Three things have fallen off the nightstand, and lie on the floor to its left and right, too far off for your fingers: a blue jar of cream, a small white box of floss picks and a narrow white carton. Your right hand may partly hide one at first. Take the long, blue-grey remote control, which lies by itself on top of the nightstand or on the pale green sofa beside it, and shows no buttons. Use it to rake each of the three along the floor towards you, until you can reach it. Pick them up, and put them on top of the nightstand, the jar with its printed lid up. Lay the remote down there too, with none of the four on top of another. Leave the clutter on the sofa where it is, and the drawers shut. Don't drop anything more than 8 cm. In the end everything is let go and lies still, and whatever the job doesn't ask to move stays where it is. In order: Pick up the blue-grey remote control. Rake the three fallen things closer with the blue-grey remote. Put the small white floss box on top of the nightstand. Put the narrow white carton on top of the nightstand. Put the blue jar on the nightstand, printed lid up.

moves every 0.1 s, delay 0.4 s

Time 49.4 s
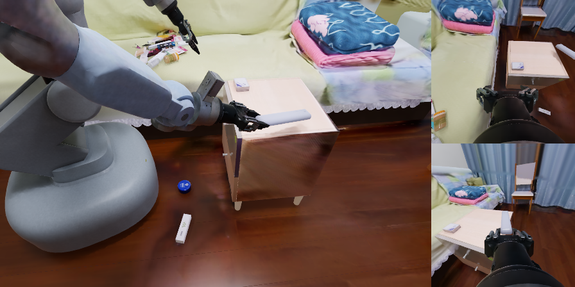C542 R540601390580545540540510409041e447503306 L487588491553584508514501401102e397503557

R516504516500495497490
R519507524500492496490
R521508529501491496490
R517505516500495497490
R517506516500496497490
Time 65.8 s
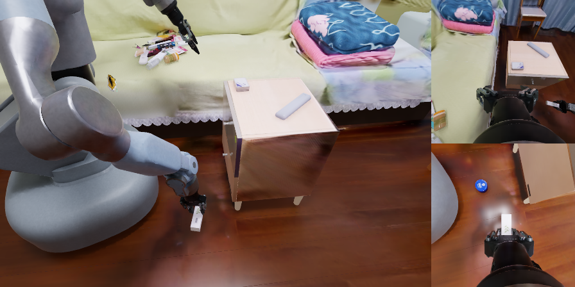C542 R487697373512599508599489488035e444551324 L487588491553584508514501401102e397503557

R514444522500493500490
R513444521500493500490
R510444519500494501490
R512444519500494500490
R513443517498493500490
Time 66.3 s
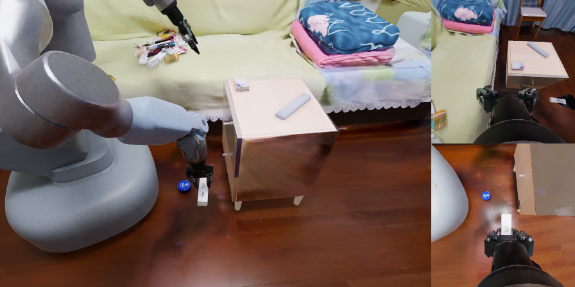C542 R492669382509599507600491499035e450536318 L487588491553584508514501401102e397503557

R513442516497493500490e546425522
R515438515497493500490e537426523
R519431515497493500490e526429520
R528431518498492500490e517443517
R534437522499491500490e512459515
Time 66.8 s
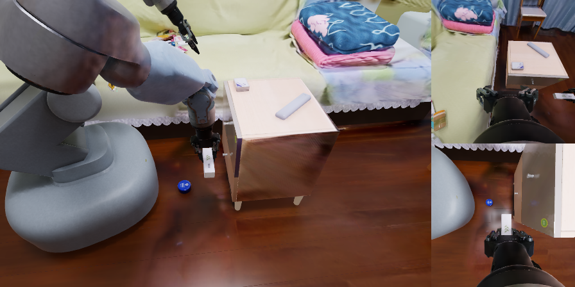C542 R496643391505599509599494510034e463515319 L487588491553584508514501401102e397503557

R535460521501492499490
R532477516501494500490
R530483514500495501490
R523488510500497500490
R525492511501496500490
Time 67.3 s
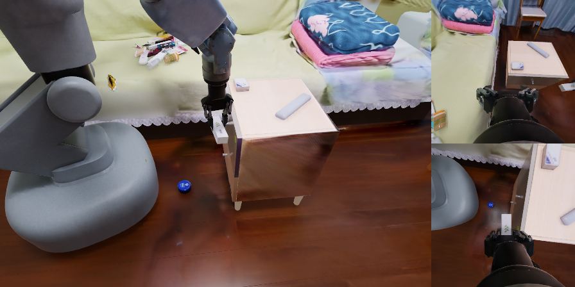C542 R506615401502600507597497524034e474491328 L487588491553584508514501401102e397503557

R529495513501495501490
R536494516501495500490
R525496509e510494519
R525499509501497501490e510497520
R530502511501495501490
